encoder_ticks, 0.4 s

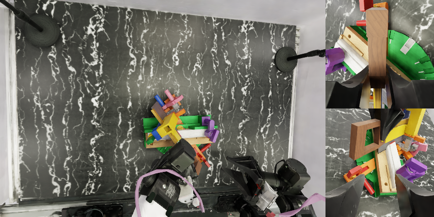R joints -5 64 30 -24 -80 -84, 225 -160 145, 17 97 -15, 89 -9 45, 49. L joints -40 102 74 -42 40 106, 258 -21 103, -21 -67 -71, -51 70 -50, 18. Camera 458 179 723, -6 -18 -98, 2 -98 18
1992,2776,2389,1779,1139,1095,49,1596,3205,2887,1570,2503,3256,18

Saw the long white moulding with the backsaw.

1992,2776,2389,1779,1139,1095,48,1506,3180,2856,1629,2456,3152,0
